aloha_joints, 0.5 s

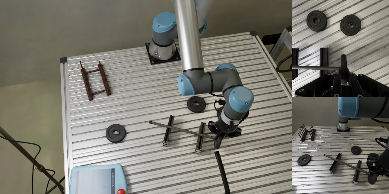R joints 86 -67 98 -120 -89 24, 606 90 97, -1 0 -100, 48 88 -1, 17. Camera 997 -316 1126, -53 12 -84, 22 98 0
[1.496, -1.176, 1.716, -2.099, -1.559, 0.414, 0.20]

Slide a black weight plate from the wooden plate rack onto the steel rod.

[1.455, -1.209, 1.763, -2.116, -1.560, 0.373, 0.00]
